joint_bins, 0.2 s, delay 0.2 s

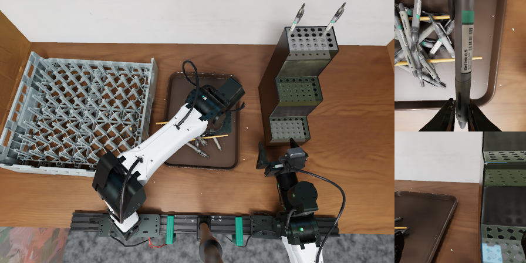R joints 10 2 0 -4 -1 2, 242 -213 184, 98 16 -10, 16 -99 -4, 95. L joints -45 107 97 -66 -1 -44, 298 -28 181, 19 -13 -97, -1 -99 13, 10. Camera 24 19 906, 34 1 -94, 2 -100 -1

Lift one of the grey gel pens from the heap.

128 128 128 128 128 128 255 134 122 133 120 135 167 0
